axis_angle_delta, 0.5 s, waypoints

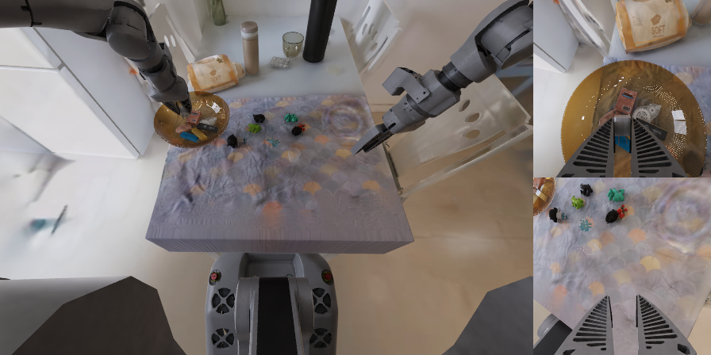R 435 -253 141, 3 35 -94, 40 -86 -31, 43. L 628 308 107, 35 6 -93, 13 -99 -1, 26. Base. Head 0 60. Camera 50 26 633, 51 -1 -86, 0 -100 0

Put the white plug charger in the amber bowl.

right position: 0.0 0.0 0.0; rotation: 0.40 -0.44 -0.80 0.1; gripper: 4.4
left position: 1.3 3.5 -5.1; rotation: 0.02 -0.19 0.98 5.7; gripper: 2.0
base: 0.0 0.0 0.0
